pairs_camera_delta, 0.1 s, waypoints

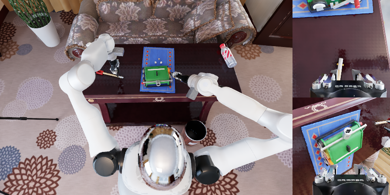R 167 -140 1058, -42 -29 86, -81 -30 -50, 42. L -199 -167 1203, 10 47 87, -13 88 -46, 35. Camera 1054, 1 -46 -89

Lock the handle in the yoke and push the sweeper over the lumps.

R: position x=-1 y=+2 z=+0 rotation rx=-14.7 ry=-10.1 rz=+29.9 grip=+1 | L: position x=-45 y=-19 z=+9 rotation rx=+0.1 ry=-10.6 rz=+8.7 grip=+11
